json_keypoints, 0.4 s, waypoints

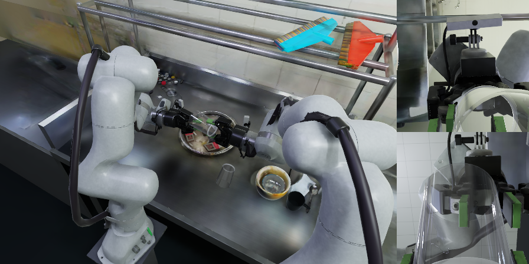R 446 215 260, 2 100 -2, 0 -2 -100, 69. L 466 269 236, 17 -98 5, -1 5 100, 38. Camera -274 -129 984, 64 35 -69, 48 -88 0
{"right": {"points": [443.0, 94.7, 261.9, 445.7, 215.4, 304.3, 445.8, 213.9, 215.5]}, "left": {"points": [445.5, 387.5, 229.9, 465.4, 270.8, 264.8, 465.6, 267.9, 206.9]}}

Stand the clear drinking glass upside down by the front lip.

{"right": {"points": [433.8, 53.5, 267.8, 430.0, 175.4, 279.4, 431.5, 170.3, 231.0]}, "left": {"points": [458.7, 436.7, 227.7, 478.8, 320.0, 262.7, 479.5, 317.2, 204.4]}}
